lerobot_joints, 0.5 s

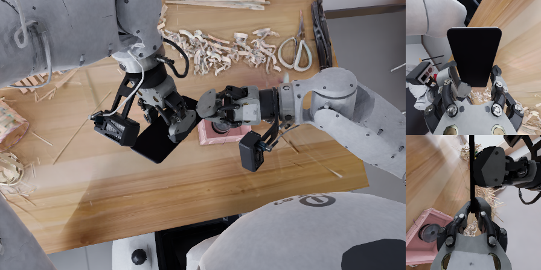R joints -73 -51 49 -111 -127 -35 -25, 306 40 163, 11 95 -31, 59 19 79, 10. L joints -22 -66 44 -87 127 16 69, 285 106 173, -60 -22 -76, 53 60 -60, 70. Camera 170 173 844, 13 -18 -97, -17 -97 16
{"right_j1.pos": -72.7, "right_j2.pos": -51.1, "right_j3.pos": 48.6, "right_j4.pos": -110.6, "right_j5.pos": -126.7, "right_j6.pos": -34.9, "right_j7.pos": -25.4, "right_grip.pos": 8, "left_j1.pos": -21.6, "left_j2.pos": -66.3, "left_j3.pos": 44.1, "left_j4.pos": -86.9, "left_j5.pos": 126.7, "left_j6.pos": 16.1, "left_j7.pos": 69.3, "left_grip.pos": 59}

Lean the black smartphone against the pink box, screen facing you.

{"right_j1.pos": -72.8, "right_j2.pos": -51.1, "right_j3.pos": 48.6, "right_j4.pos": -110.7, "right_j5.pos": -126.7, "right_j6.pos": -34.8, "right_j7.pos": -25.3, "right_grip.pos": 0, "left_j1.pos": -21.6, "left_j2.pos": -66.3, "left_j3.pos": 44.0, "left_j4.pos": -86.8, "left_j5.pos": 126.5, "left_j6.pos": 16.3, "left_j7.pos": 69.3, "left_grip.pos": 87}
